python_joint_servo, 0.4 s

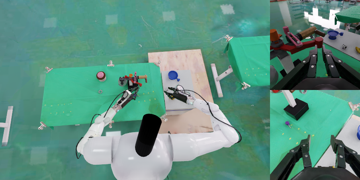R joints 40 -23 -42 69 -41 -40 5, 435 -269 181, 56 55 -63, 62 -77 -12, 49. L joints -25 65 30 -74 37 26 38, 453 -11 215, 69 -68 -23, -70 -71 0, 12. Camera 55 30 1415, 30 -1 -95, -3 -100 0
right.servo_j([0.698, -0.404, -0.725, 1.207, -0.723, -0.705, 0.081])
right.gripper.move(0.049)
left.servo_j([-0.430, 1.126, 0.531, -1.300, 0.641, 0.462, 0.664])
left.gripper.move(0.012)

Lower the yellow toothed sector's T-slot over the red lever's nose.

right.servo_j([0.556, -0.399, -0.658, 1.168, -0.649, -0.665, -0.022])
right.gripper.move(0.050)
